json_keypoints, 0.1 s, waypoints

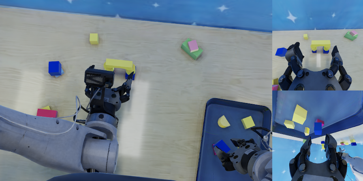R 294 -236 76, 29 31 -91, -74 67 0, 45. L 456 97 106, 95 1 -32, 2 -100 0, 98. Camera 197 -4 1020, 23 3 -97, 14 -99 0
{"right": {"points": [259.3, -273.6, 185.1, 317.7, -257.8, 76.5, 269.8, -214.2, 76.4]}, "left": {"points": [342.7, 95.3, 144.6, 457.1, 38.0, 105.5, 455.3, 156.1, 105.6]}}

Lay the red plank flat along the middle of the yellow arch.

{"right": {"points": [259.0, -272.7, 185.1, 317.9, -257.1, 76.7, 270.1, -213.1, 76.6]}, "left": {"points": [295.0, 176.6, 175.5, 385.8, 125.0, 96.0, 383.2, 231.2, 95.2]}}
